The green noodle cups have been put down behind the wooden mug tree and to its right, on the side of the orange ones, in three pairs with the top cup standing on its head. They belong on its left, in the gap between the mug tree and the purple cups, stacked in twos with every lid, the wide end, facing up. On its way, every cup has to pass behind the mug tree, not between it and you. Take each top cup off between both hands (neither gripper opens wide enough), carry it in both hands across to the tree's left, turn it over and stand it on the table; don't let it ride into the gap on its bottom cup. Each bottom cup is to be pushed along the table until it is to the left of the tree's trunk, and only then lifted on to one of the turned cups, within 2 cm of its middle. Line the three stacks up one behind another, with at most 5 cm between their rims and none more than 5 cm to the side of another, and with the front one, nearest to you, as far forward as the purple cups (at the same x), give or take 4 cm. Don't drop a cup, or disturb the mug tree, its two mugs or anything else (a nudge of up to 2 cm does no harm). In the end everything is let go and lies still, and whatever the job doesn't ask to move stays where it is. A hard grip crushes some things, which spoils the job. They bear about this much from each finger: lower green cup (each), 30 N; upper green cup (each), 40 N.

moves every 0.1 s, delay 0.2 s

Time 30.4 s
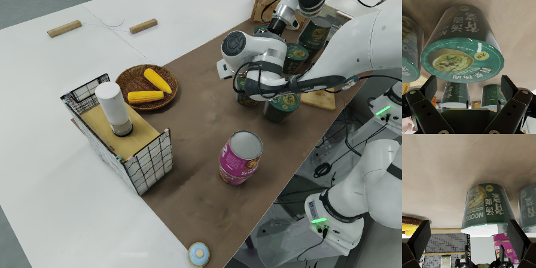C557 R583659472458574447576497435088e719576472 L565655432542577549423501564089e619559326

R553502588506519494500 L497513565504508496500
R551505587506517494500 L495521563503507497500
R550506586505515495500 L494527563503506497500
R550509585505513495500 L493536561503505498500
R550510585504510495500 L493543561503503499500
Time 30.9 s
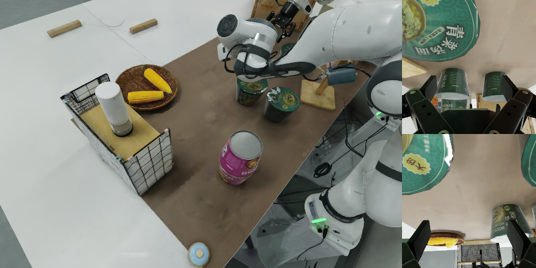C557 R599656504453580462560497420088e729569473 L569658454550573546430503571089e607567336

R547512576503507496500 L492548554503502500500
R543511568501504497500 L492550548503501500500
R533509553 L490543536
R524509543 L489535527
R514510528 L487522516502499502500
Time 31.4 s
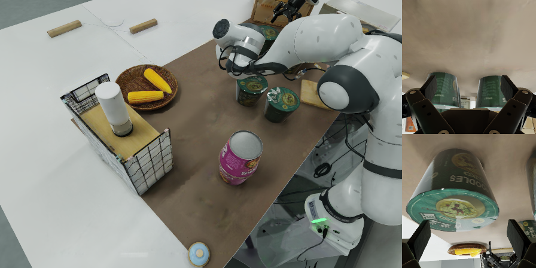C557 R612658528452582469551497414088e733569477 L572671471554572545433504574089e597578347

R508511518 L486512509502499502500
R505511512 L486505505502499503500
R505510511 L487503502502499503500
R506510510 L488504501501499503500
R505508509 L489505500
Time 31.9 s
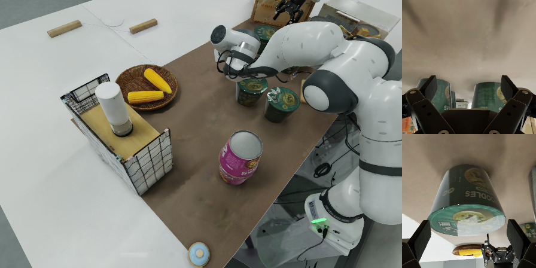C557 R615658535452582469550497414088e733569479 L572678476554571545433504574089e594584352

R504506507 L491505500
R503503505 L493504500
R501500502 L496503500
L498501499
R500498499
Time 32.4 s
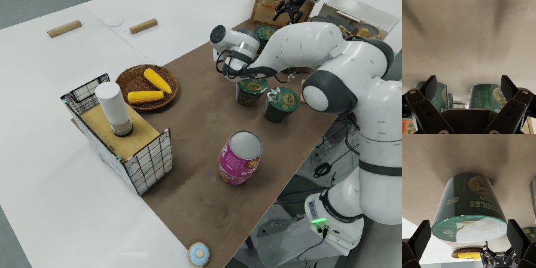C557 R617661537453583469552497414088e733571481 L569679476552572546432502573089e594585352

R500499498
hold
hold
hold
hold
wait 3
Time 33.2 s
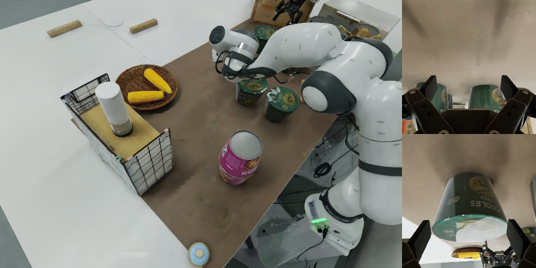C557 R616660537453583469552497415088e733571481 L568679476552572546432502574089e593585352

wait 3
R500509499
R500517497
R498533496
R494547496
R485550495
R477547492
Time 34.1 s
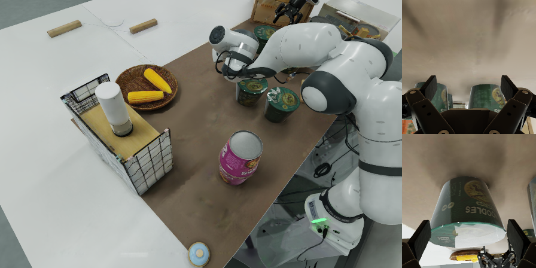C557 R618666535455583468552495415088e732572482 L569679476552572546432501574089e593585352

R472531491501501503500
R469516491501501503500
R467504494501500504500
R464499497500500504500
R459499493499495506500
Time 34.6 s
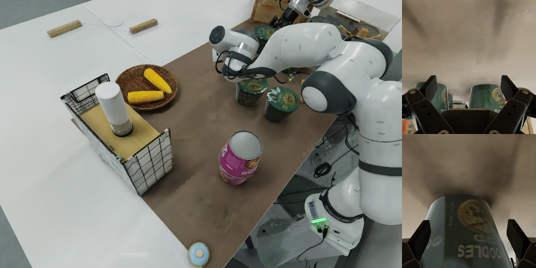C557 R612678530456584468554496416088e726576483 L569679476552572546432502574089e593585352

R454502489497490507500
R450504478494483509500
R448505470493476510500
R449505463492473510500
R451505459491472510500
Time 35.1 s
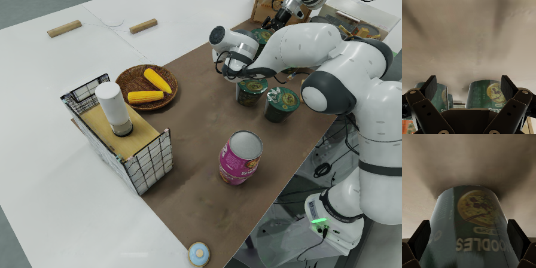C557 R599677521456580459566497425088e721583485 L569679476552572546432502574089e593585352

R456506454492477509500
R460506451494483507500
R467506453497490505500
R473504456498494504500
R481502467499497503500
